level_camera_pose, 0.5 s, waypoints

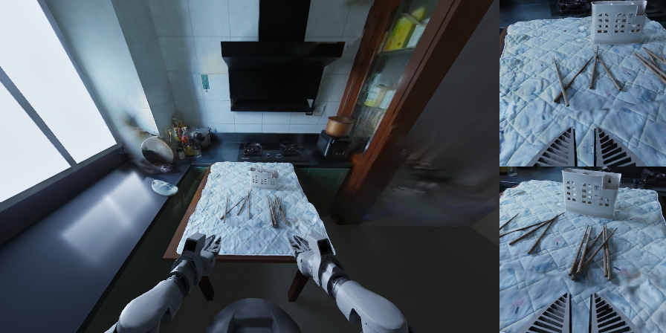R 184 576 325, -18 56 81, 97 0 22, 20. L -138 575 325, 18 56 81, 98 0 -22, 19. Base. Camera 699, 0 55 84, 100 0 0
R546644331482556581597500522020 L466644331518556581598500478019 B500500500

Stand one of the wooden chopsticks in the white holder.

R546644331482556581598500522020 L466644331518556581598500478020 B525500500
